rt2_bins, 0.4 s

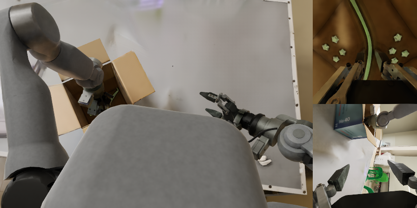R 360 -96 330, 42 80 -43, 20 37 90, 88. L 368 299 19, -11 -4 -99, 10 99 -5, 25. Camera 29 2 1116, 35 6 -93, 18 -98 0

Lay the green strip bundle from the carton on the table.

0 128 128 128 128 128 128 0 128 128 129 128 128 128 255
